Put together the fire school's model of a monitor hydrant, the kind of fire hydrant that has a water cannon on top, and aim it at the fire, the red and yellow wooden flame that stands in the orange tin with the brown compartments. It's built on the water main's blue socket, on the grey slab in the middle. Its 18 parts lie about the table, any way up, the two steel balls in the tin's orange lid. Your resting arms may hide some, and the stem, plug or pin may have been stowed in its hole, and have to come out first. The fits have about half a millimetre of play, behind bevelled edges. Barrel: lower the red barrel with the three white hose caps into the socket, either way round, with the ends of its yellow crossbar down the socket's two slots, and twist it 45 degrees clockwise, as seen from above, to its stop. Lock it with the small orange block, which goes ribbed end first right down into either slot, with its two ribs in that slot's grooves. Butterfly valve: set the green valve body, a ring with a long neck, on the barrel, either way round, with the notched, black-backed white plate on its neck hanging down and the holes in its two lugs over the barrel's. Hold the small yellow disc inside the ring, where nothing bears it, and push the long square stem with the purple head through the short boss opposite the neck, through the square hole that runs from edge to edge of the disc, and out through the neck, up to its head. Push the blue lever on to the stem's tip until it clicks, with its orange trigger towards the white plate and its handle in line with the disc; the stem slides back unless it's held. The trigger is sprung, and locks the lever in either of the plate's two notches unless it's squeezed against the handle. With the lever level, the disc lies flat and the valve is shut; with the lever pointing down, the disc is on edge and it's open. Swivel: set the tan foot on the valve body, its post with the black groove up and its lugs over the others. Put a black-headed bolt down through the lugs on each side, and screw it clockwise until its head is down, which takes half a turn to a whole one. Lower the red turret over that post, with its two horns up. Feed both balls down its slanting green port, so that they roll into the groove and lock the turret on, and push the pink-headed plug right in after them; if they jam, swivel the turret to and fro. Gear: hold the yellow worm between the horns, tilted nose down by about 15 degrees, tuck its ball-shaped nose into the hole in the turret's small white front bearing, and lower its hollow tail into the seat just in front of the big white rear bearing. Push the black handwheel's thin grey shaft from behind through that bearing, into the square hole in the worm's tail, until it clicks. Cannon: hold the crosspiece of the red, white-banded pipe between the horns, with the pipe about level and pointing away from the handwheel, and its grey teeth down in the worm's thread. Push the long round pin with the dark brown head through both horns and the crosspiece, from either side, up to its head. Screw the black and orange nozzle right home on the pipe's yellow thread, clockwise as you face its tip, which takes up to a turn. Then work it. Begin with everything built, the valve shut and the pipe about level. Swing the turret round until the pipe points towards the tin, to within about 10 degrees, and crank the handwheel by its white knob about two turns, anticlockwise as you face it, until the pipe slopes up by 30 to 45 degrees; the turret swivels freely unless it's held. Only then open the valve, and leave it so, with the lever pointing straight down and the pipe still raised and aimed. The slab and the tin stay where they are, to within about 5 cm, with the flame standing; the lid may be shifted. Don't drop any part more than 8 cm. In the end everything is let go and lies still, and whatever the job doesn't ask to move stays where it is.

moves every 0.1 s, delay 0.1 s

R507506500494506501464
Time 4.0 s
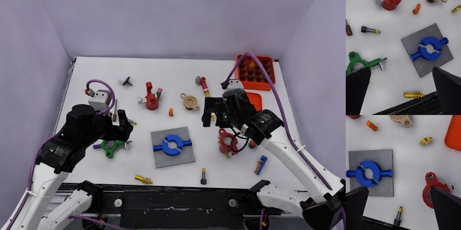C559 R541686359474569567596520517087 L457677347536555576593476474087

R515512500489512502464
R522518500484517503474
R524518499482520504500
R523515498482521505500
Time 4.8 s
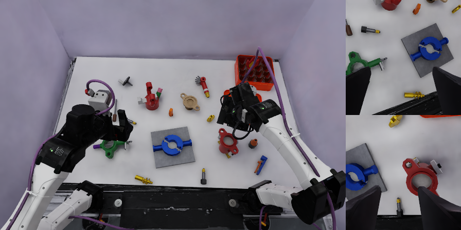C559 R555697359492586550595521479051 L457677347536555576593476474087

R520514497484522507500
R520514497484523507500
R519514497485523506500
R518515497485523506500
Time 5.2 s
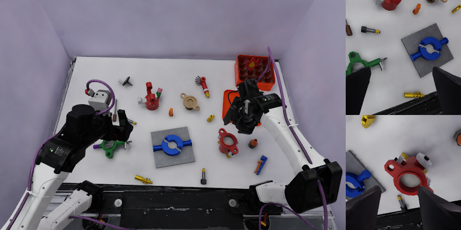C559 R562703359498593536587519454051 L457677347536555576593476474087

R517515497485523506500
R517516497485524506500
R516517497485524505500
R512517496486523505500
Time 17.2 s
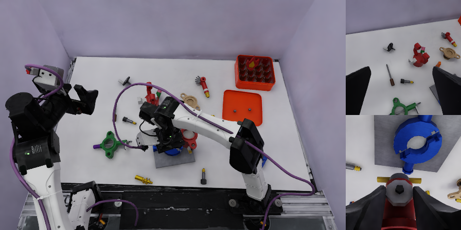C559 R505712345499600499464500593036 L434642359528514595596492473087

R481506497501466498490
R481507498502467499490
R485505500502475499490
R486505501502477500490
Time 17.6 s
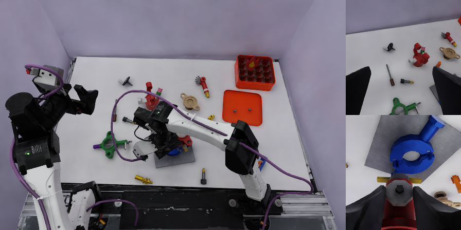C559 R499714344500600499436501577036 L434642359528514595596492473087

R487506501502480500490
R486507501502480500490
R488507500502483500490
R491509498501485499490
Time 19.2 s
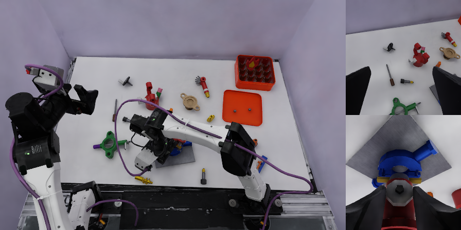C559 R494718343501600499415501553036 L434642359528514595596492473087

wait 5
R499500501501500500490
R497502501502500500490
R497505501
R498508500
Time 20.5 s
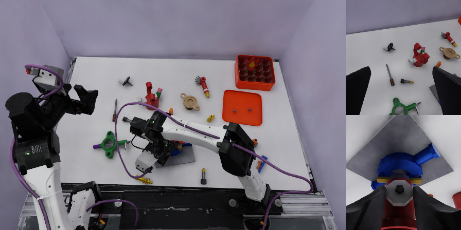C559 R495721343502600500415502552036 L434642359528514595596492473087

R495508500
R496511500
R498514499499500500490
R500515499
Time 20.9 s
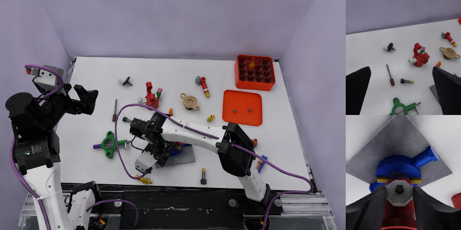C559 R494723343501600501414501552036 L434642359528514595596492473087

R500513499
R499511499498501500490
R500509498497501499490
R500508498
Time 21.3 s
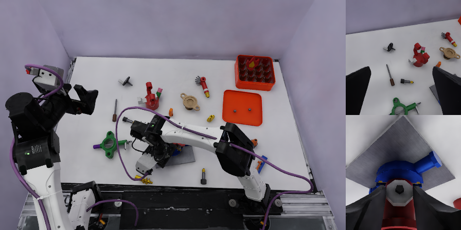C559 R494726342502600501414501552036 L434642359528514595596492473087

R500506498
R501505499
R501502500499501500490
R501500502501501500490
R501500502
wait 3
R500500502499509500490
R500500502498517500490
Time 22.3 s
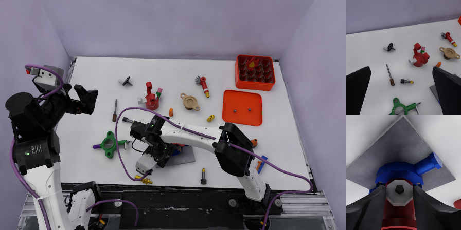C559 R494726342502600501415501552036 L434642359528514595596492473087

R497499504498522500490
R495499504498525500490
R496499505498527500490
R496499506498527501490
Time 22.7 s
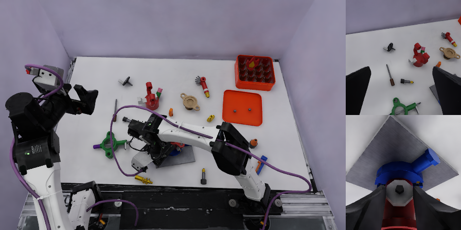C559 R493726344502600501423501564036 L434642359528514595596492473087

R496499506498527501490
R496499506498527500490
R496499506498527500490
R497499507498527500490
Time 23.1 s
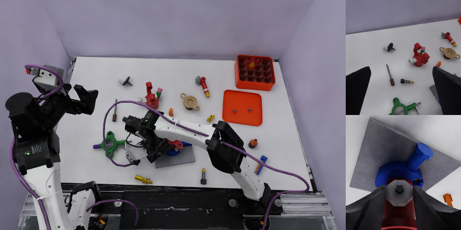C559 R491726346502600501439500580036 L434642359528514595596492473087

R497499507498527501490
R497499507498527501490
R498499507498527501490
R498500508498528501490
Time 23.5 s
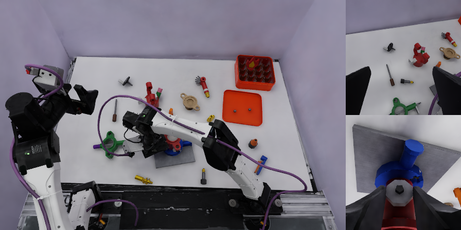C559 R490726348502600501457500590036 L434642359528514595596492473087

R498500508498525501490
R497500509499522502490
R497500508499519502490
R498500506499514502490
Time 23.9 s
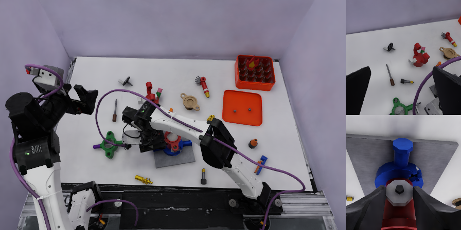C559 R489726350502600500473500596036 L434642359528514595596492473087

R498500505499511501490
R498500501499503501490
R498500499499498501490
hold
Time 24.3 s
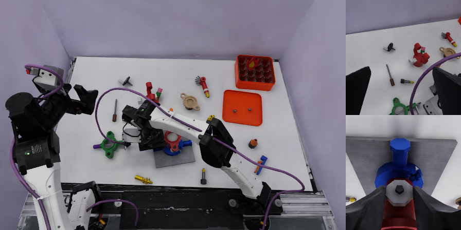C559 R489726351502600500478501598036 L434642359528514595596492473087

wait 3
R500500499499499501515
R500500500500499501515
R500500500500499501515
R498496501
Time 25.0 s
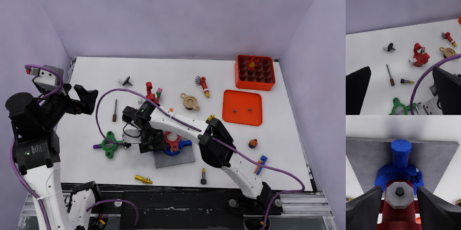C559 R490727351502600499477502597049 L434642359528514595596492473087

R497494501
R498494501
R498494501
R498486498500502501500
R497478496499502500500
R491473496500503502500
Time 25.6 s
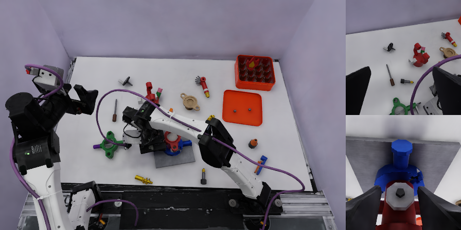C559 R489727351502600499476501597050 L434642359528514595596492473087

R488476494500505503500
R491492493498507501500
R492504492497508500500
R487513499496510503500
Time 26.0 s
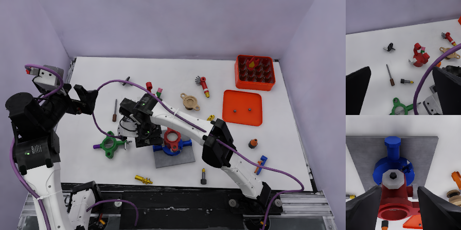C559 R486717352494600503480496598050 L434642359528514595596492473087

R483519506496513505500
R482520518497516508492
R481519528498519511492
R488514540499521514494
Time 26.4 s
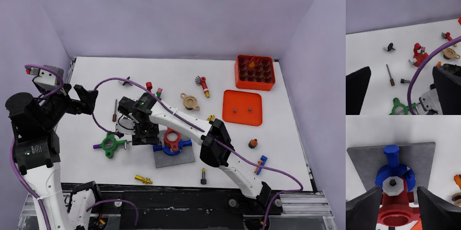C559 R483718354490599502489497599046 L434642359528514595596492473087

R492510547500522516500
R493509535500517512500
R499506531499515511500
R502499530500514512500
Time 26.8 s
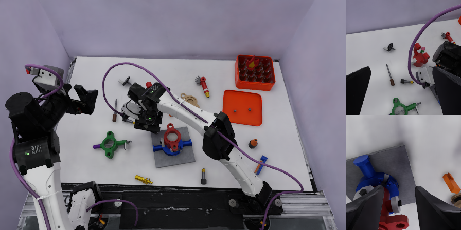C559 R483720366480598506508496600043 L434642359528514595596492473087

R504497528500513513500
R511490533501513514500
R514481538503514515500
R513479537504513516500
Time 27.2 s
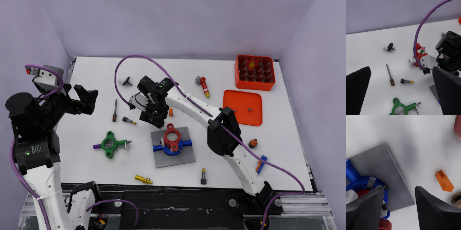C559 R487723374474596507520498598043 L434642359528514595596492473087

R516483536504512515500
R516489532504511514500
R511493526503509512500
R507499523503507511500
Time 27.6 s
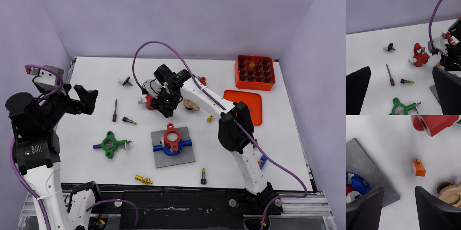C559 R497719386465593515534498594043 L434642359528514595596492473087

R502502519503506511500
R501505516503505510500
R497505512503504508500
R493503511503503508500
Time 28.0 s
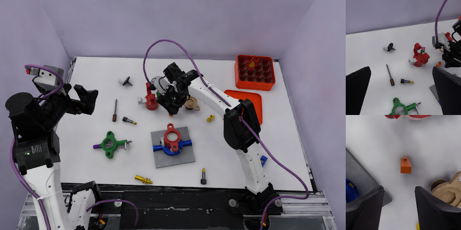C559 R501721391462591517539499592043 L434642359528514595596492473087

R491501510503502507500
R491502507502502506500
R493503507502502506500
R494505506501502505500
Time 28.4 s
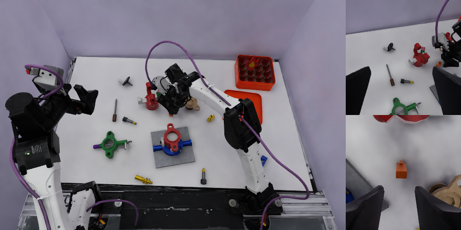C559 R501724393459589519541499591043 L434642359528514595596492473087

R495507505501502505500
R494503506501502505500
R494502504501502504500
R494499504501502504500
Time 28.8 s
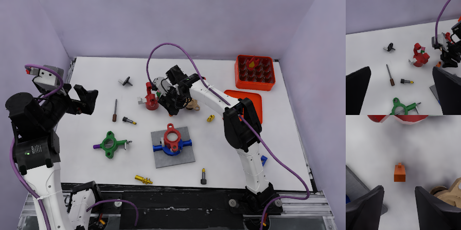C559 R501726393458589520541499591043 L434642359528514595596492473087

R494499503501502504500
R495499502500502503500
R496499502500502503500
R496498502
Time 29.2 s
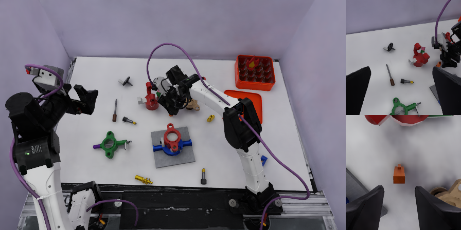C559 R501726394457588521542499591043 L434642359528514595596492473087

R496498502
R498499501
hold
hold
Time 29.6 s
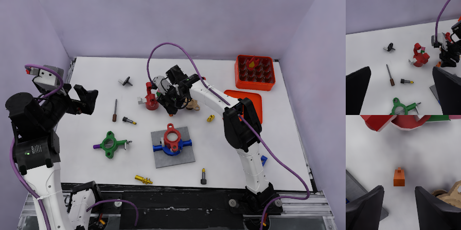C559 R499726394456587522543500590043 L434642359528514595596492473087

hold
hold
R499506501500499500489
R496513503500499500489
R495520504500499500491
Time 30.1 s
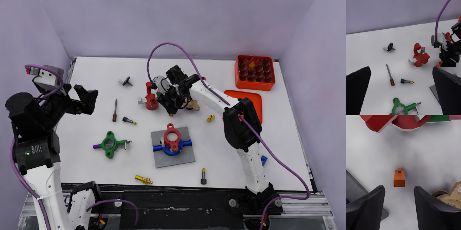C559 R499726394455587521543500590040 L434642359528514595596492473087

R495526504
R497532501498499499500
R498537498496499497500
R499533498496499497500
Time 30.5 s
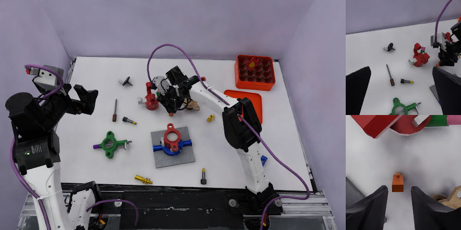C559 R498728395454586523543499590032 L434642359528514595596492473087

R499528498497499497500
R500522498497499498468
R499518498498499498468
R499518498498499498480
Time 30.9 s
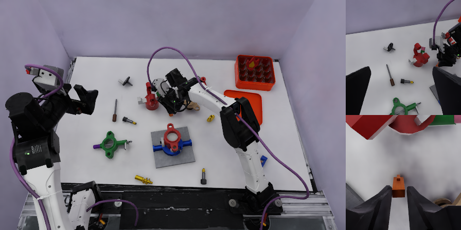C559 R498731395454586522543500590020 L434642359528514595596492473087

R500518498498499498484
R500517498497499498484
R501517498497499497484
R502507498498500497490
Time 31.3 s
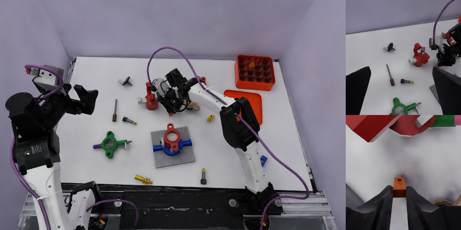C559 R498731395453586522543500590017 L434642359528514595596492473087

R502498498498500497490
R504485497497500497490
R504472497498500497490
R505472497498500497490
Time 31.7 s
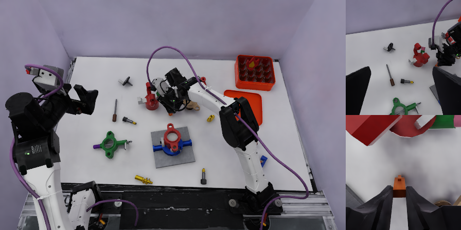C559 R497731396454586521543501590017 L434642359528514595596492473087

R503474498
R503480499
R503485499
R502485500
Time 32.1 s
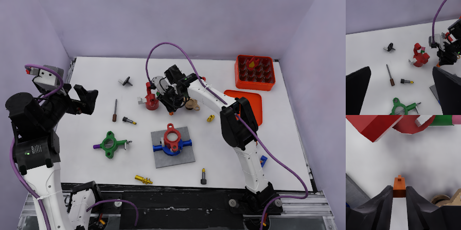C559 R498728395455588519543502590017 L434642359528514595596492473087

R501484502
R500485502
R500487503
R500490502
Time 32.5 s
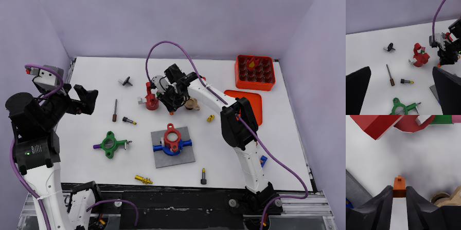C559 R498727395456588518543503590017 L434642359528514595596492473087

R501492502
R500492502
R500493502
R499493501
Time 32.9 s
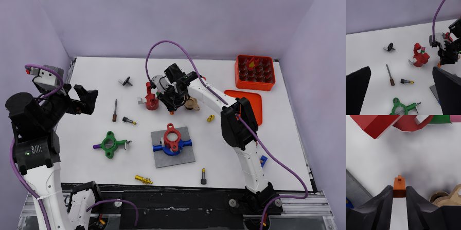C559 R499726395457588518543502590017 L434642359528514595596492473087

R499493501
R499493501
R499494501
R499497501
